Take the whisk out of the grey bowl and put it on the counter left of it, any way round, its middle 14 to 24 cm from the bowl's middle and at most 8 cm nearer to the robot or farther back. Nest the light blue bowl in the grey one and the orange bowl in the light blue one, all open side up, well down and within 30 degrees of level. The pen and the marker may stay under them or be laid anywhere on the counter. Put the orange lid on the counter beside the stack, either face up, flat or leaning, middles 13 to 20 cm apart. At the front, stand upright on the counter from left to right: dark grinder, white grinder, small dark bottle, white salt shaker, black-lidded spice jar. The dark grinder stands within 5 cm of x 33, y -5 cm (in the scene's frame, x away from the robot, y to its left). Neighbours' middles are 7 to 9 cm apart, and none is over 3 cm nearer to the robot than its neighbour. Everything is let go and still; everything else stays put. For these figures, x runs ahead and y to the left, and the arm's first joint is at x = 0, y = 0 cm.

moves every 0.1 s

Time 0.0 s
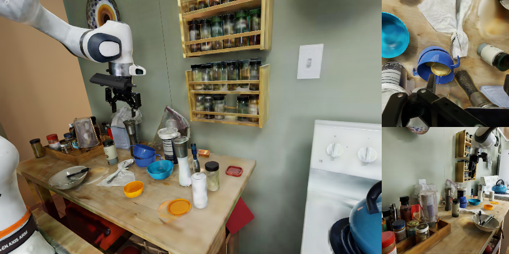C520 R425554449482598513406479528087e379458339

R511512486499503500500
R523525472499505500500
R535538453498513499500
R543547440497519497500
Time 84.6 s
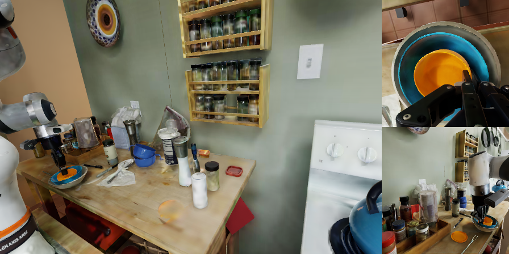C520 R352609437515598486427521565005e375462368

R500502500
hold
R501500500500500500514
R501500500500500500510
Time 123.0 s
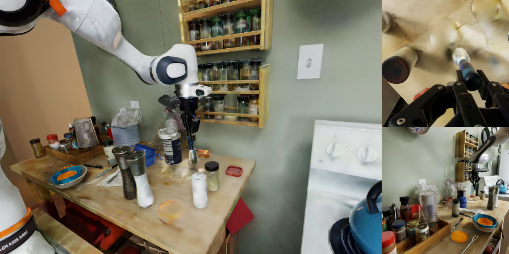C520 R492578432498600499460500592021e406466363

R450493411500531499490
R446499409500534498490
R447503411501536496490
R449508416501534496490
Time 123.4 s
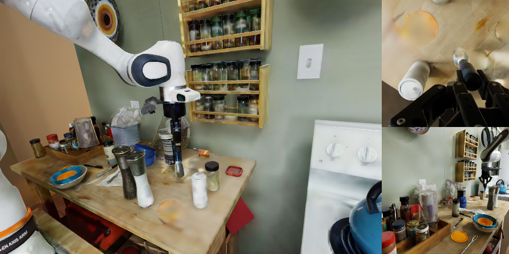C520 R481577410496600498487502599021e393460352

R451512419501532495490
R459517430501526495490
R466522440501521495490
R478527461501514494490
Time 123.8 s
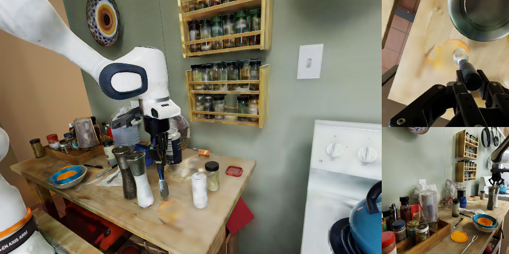C520 R469582389495600499514501599021e379458342

R488531477500509495490
R495526490499505495490
R500520496499503496490
R503512498499502496490
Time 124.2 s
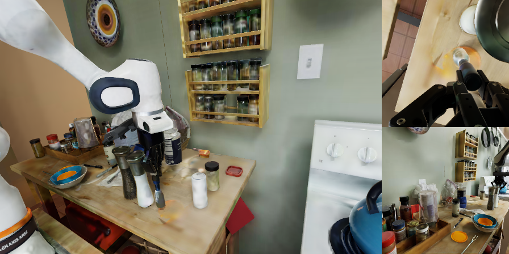C520 R466588384496600501519500598021e378458341

R504508498499502496490
R503505498499502496490
R503504498499502496490
R503504498499502497490
R502504497499502497490
R502504497499502497490
R502504497499502497490
R502504497499502497490
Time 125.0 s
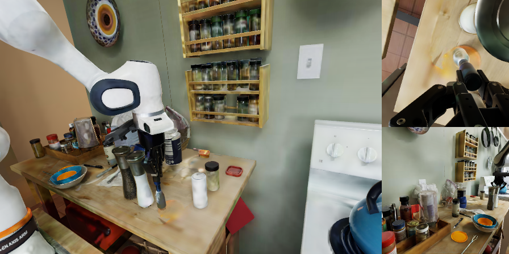C520 R466589384497600501520500598021e379458341

R502504497499502497490
R502504497499502497490
R501503497
R501502498
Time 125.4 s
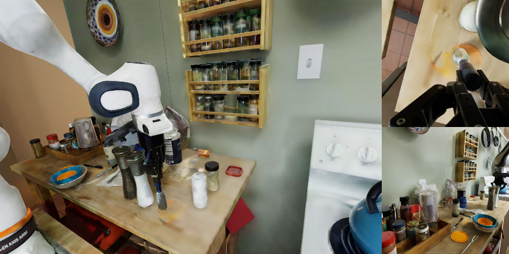C520 R466590384499600501521500598021e379458341

hold
hold
hold
hold
hold
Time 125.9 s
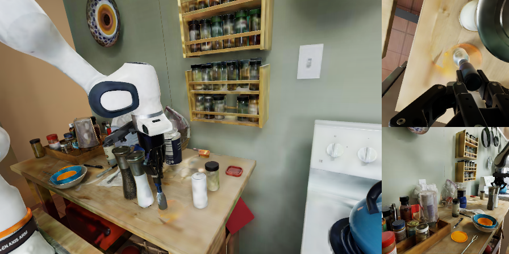C520 R466590384499600500521500598021e379458341

hold
hold
hold
hold
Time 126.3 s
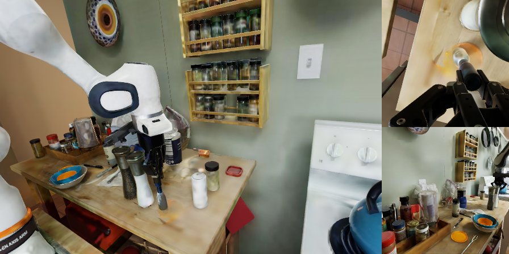C520 R467590384500600500521500598021e379458341

R499504500
R499509500
R499509500
R499506500
R500503501499500500518
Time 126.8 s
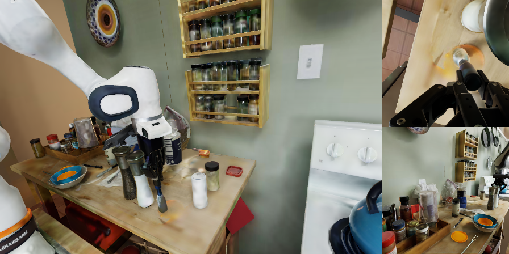C520 R466593383500600500521500598021e380458342

R500501501500500500518
R500500501500500500518
R500500500500500500510
hold
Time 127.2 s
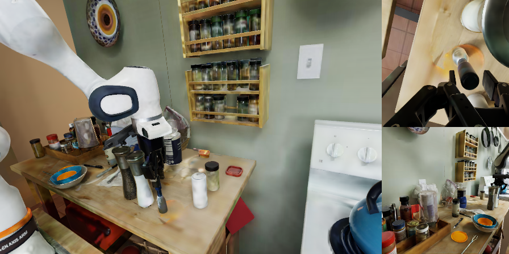C520 R466593384500600500521500598040e379458342

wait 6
R500480500
R500460500
R504450501
R507447501
R524459503500498501532
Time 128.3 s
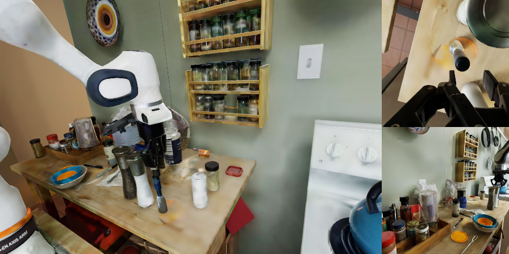C520 R468583384501600500521500598040e375458339

R540472506499496502532
R560487508499490502528
R576500509499485504518
R574514508498485505509
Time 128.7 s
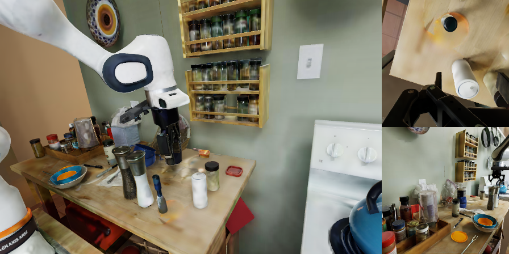C520 R481575386504600501516498599071e380458341

R568523508498486505500
R548529508499490505500
R533529509500492504500
R518523508501495503500
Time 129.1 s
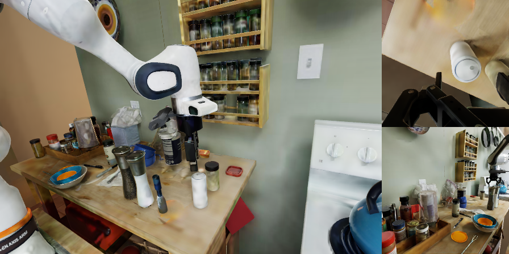C520 R496583387501600498506502600071e397461350

R508515506502497502500
R504506505503497501500
R503500505503498501500
R503498505503498501500
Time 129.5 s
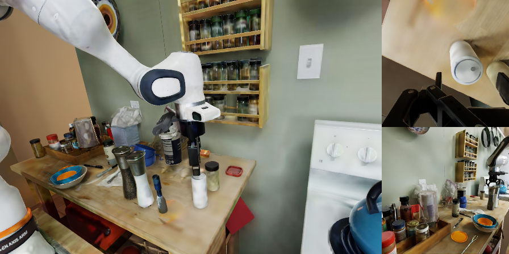C520 R497586388501600497506503600071e401462351

R503498505503498501500
R503498505503498501500
R503498505503498501500
R503498505503498501500
R503498504503498501500
R503498503502498501500
R502499502
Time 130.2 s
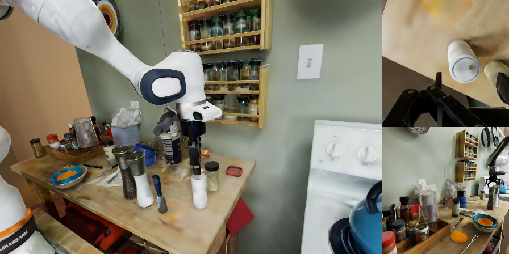C520 R498586388501600499505501600071e401462351

R501500503
R500501503
R500501503
R500501503
R500501503
R500501503
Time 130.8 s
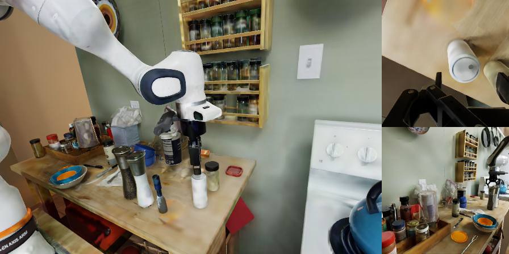C520 R498586388501600500505500600071e401462351

R500501502
hold
hold
hold
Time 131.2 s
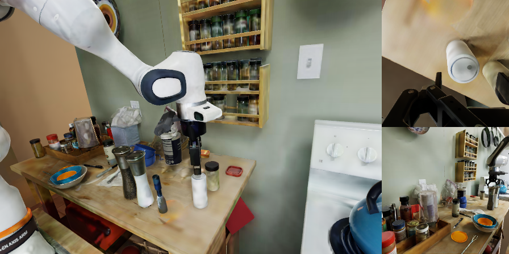C520 R498586389500600500504500600071e401462352

hold
hold
R500517498
R500536496
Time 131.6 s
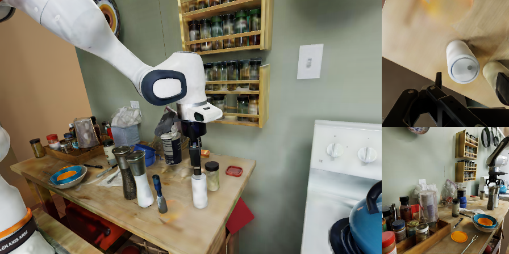C520 R498588389500600500504500600071e402462352

R500539496
R500537498
R499525499
R499514500
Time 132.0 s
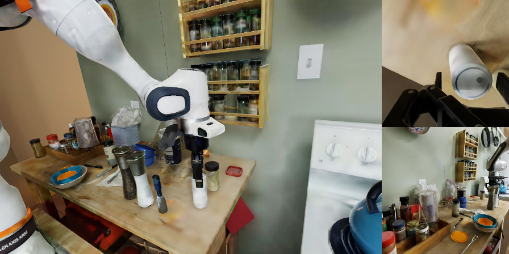C520 R498598388498600499504501600071e408465355

R498505500
hold
R498500500501500498460
R498500500501500498460
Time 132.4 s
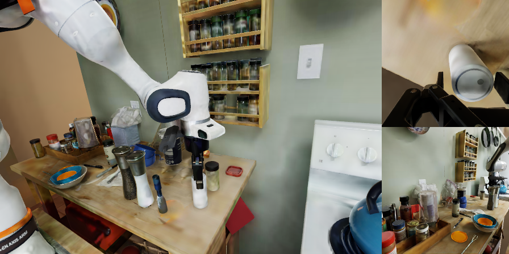C520 R499599388498600499504501600062e408465356

R498500500501500498460
R497500500501500498460
R497500500501500499460
R497500500501500499460
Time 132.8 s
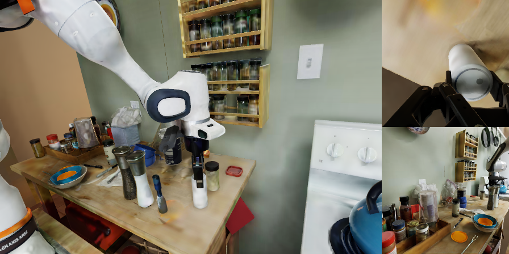C520 R499598388499600499504501600048e408465356

R497500500501500499460
R497500500
R497500500
R497500500
R497500500
R497487500
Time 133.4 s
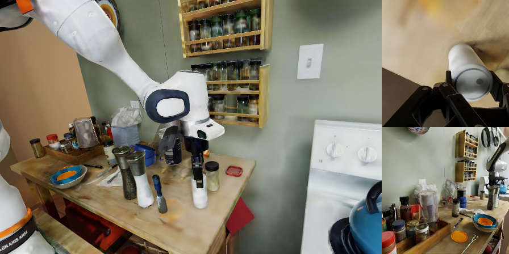C520 R499598388499600500504500600048e408465355

R497473500
R498466500
R497463499
R496471497
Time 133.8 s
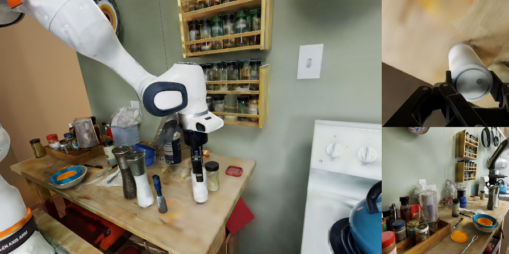C520 R499593389501600501504499600048e405463354

R496481496
R497489496
R497494496498500502490
R497495496497500502490
R497495496497500502490
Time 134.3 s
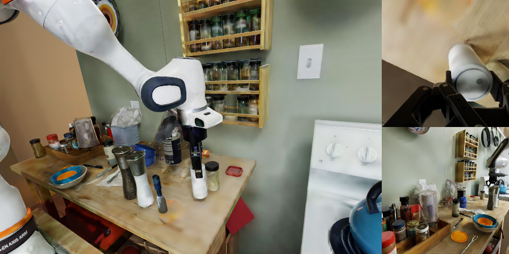C520 R499590389501600502504498600048e403462353

R498494496498500502490
R498494495498500502490
R498494495498500502490
R498494495498500502490
R498494495498500502490
R498494495498500502490
R499494496
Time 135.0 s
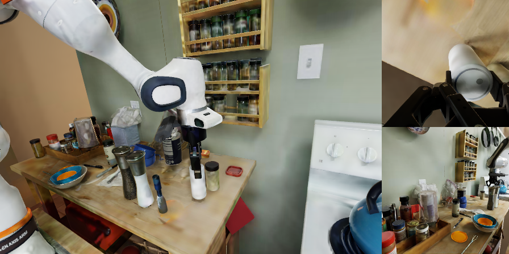C520 R498590388500600501504499600048e403462352

R501494497
R502495498
R503497499
R502499500
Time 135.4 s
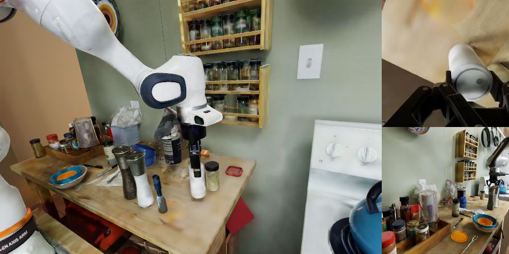C520 R497588388499600501503499600048e402462352

R502501500
R502501500
R502501500
R502501500
R502501501
R502501501
R502501501
R501502501
R501502501
R496491495
R491481490
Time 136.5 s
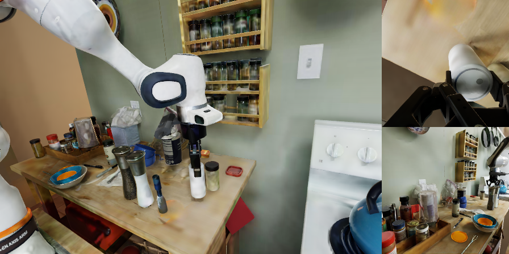C520 R498588387499600500503500600048e402462352

R475483476
R460490464
R453509459
R451524459
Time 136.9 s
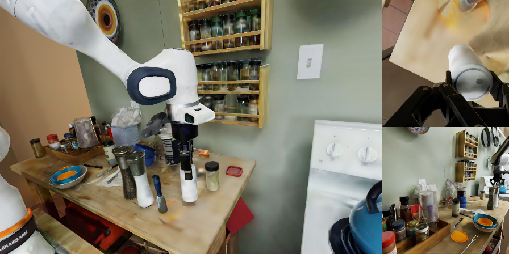C520 R489585378498600499504501600048e394460347

R467532473
R483534485501499497490
R494527495501499497490
R501519499501499497490
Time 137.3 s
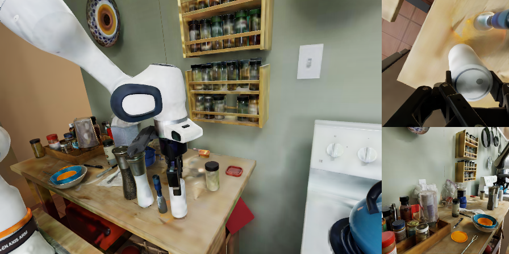C520 R482593373497600499504501600048e392459345

R504513500501499497490
R504508501
R503506501
R503506500
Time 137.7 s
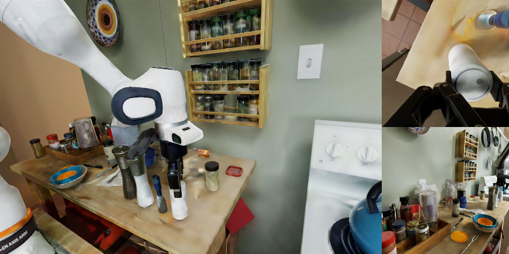C520 R483594373498600499504501600048e393459345

R503506500
R503506500
R502506500
R502506500
R501505500
R501504500
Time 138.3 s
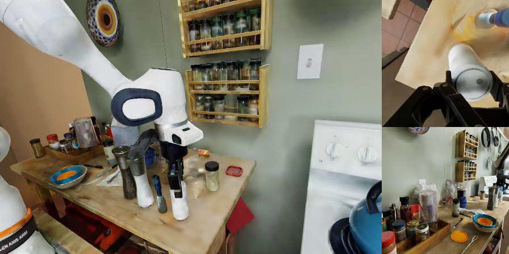C520 R483595373499600499504501600048e393459345

R501504500
R501504500
R501504500
R501504500
R501504500
R500504500
R500503500
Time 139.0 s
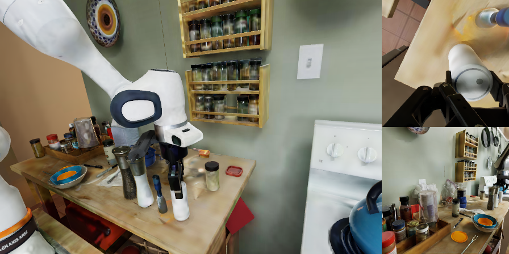C520 R483596373500600499503501600048e393460346

hold
hold
hold
hold
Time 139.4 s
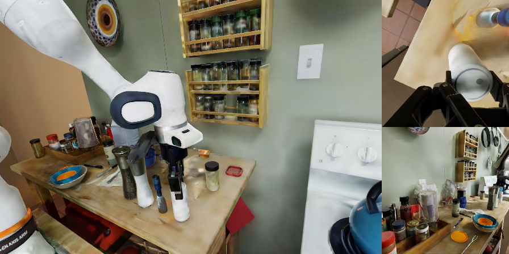C520 R484596373500600499503501600048e394460346

hold
hold
hold
R500503500
R500508499
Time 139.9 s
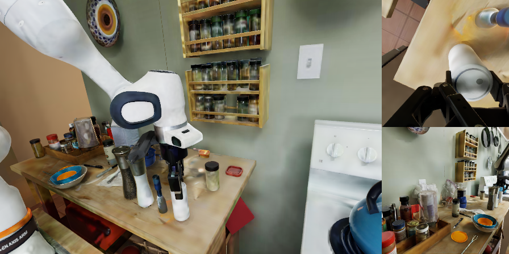C520 R483596373500600500504500600048e394460346

R500508499
R500507499
R500504499500500500517
R500502500500500500517
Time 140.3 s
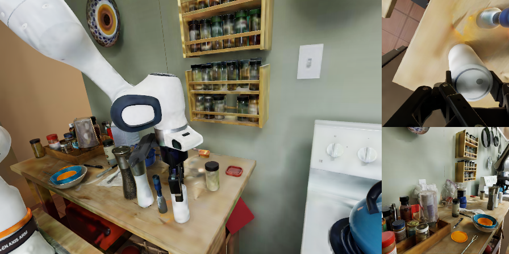C520 R483598373500600500504500600051e395460346

R500501500500500500517
R499500499500500500511
hold
hold
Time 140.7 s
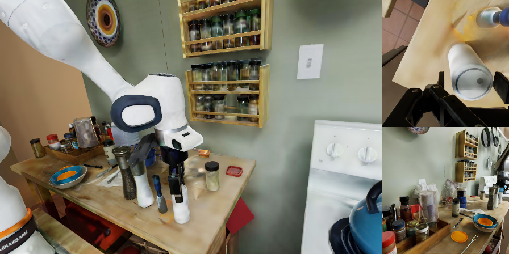C520 R484598373500600500504500600065e394460346

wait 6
R500481500
R500461500
R504451505
R507446509
R519453525498500501506
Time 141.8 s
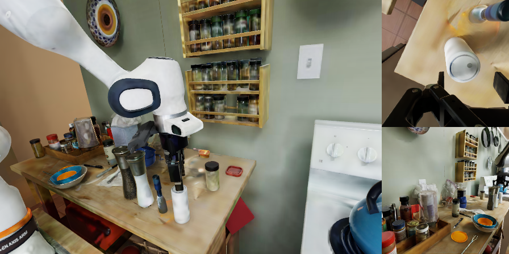C520 R485587375501600502503498600066e389459344

R530461541498500501506
R541476559497501502500
R549488570497502503500
R552503572497503504500
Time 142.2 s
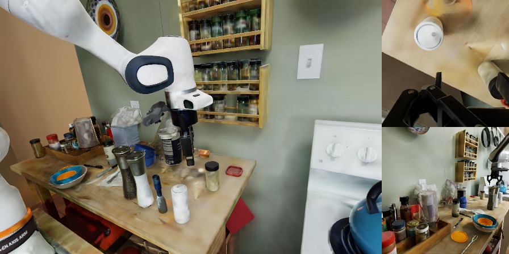C520 R495577390503600503501497600072e393460347

R554515570497503504500
R548522558497503504500
R542524549497503504500
R530525534497503504500
